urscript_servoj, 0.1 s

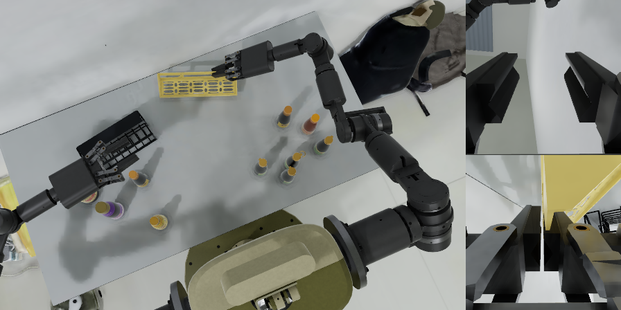R joints -49 86 103 -38 52 78 88, 635 -132 85, 27 79 -55, -93 36 5, 2. L joints -115 -33 129 -108 -149 45 -99, 423 189 377, 16 -99 1, 98 16 -14, 38. Camera 121 34 1503, 17 -7 -98, -39 -92 0
servoj([-0.8467, 1.4926, 1.7915, -0.6613, 0.9135, 1.3561, 1.5421]) # right
rq_move(249) # right
servoj([-2.0156, -0.5767, 2.2562, -1.8815, -2.6014, 0.7834, -1.7207]) # left
rq_move(131) # left

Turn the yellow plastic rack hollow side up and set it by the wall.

servoj([-0.8300, 1.4915, 1.7991, -0.5891, 0.9108, 1.3293, 1.5026]) # right
rq_move(255) # right
rq_move(124) # left
